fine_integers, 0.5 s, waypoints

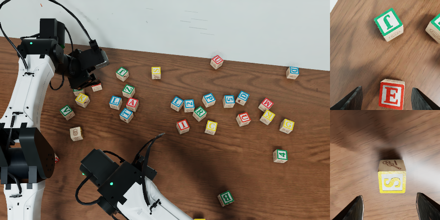R 231 91 67, 3 6 -100, -36 -93 -6, 50. L 597 264 68, 38 -38 -85, -85 -49 -16, 50. Camera 134 9 777, 46 3 -89, 11 -99 3
23086,9089,6703,-30271,5661,-287,4980,59681,26389,6828,24772,-15037,8155,5020

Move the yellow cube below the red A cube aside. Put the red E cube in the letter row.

22824,8734,2273,-31015,5819,147,4878,59638,26530,2155,24786,-14754,7517,4976
